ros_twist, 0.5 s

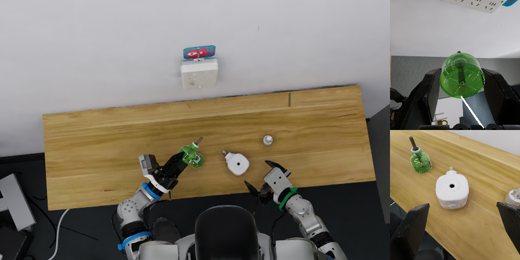R 223 -114 73, 64 60 -47, 68 -74 -2, 79. L 254 89 203, 67 -67 32, -10 34 94, 44. Camera 28 64 1481, 22 0 -97, -2 -100 0

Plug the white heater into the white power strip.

right_twist: {linear: {x: -0.008, y: 0.015, z: -0.014}, angular: {x: 0.04, y: -0.04, z: 0.05}}
right_gripper: {position: 0.080}
left_twist: {linear: {x: 0.000, y: 0.000, z: 0.000}, angular: {x: 0.00, y: 0.00, z: 0.00}}
left_gripper: {position: 0.000}
